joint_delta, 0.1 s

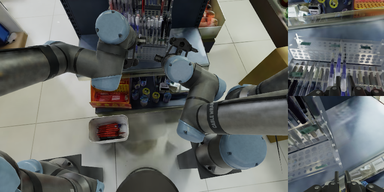R joints -32 -85 -155 -14 53 85, 417 -193 627, 64 -13 -76, -45 -86 -23, 13. L joints -116 -96 -126 -12 95 166, 467 -40 717, 56 -17 -81, 20 98 -7, 16. Camera -21 -15 1250, 41 -6 -91, -15 -99 0

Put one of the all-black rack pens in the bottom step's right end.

R465602509453548821501 L521633430370491268501
